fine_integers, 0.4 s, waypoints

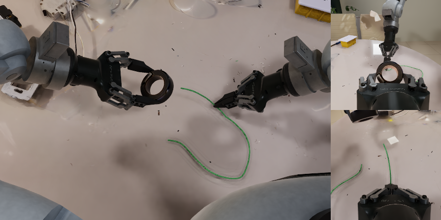R 395 -77 32, 8 63 -77, 96 -27 -12, 2. L 383 77 136, 2 -91 -41, -100 -3 1, 65. Camera -17 204 868, 42 -17 -89, -8 -98 15
39492,-7749,3156,-20773,-15062,-6324,188,38343,7736,13625,15432,-14929,9854,6534

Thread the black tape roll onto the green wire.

39454,-6713,3170,-20415,-14796,-6731,0,39014,7052,13895,15036,-14842,10023,2403
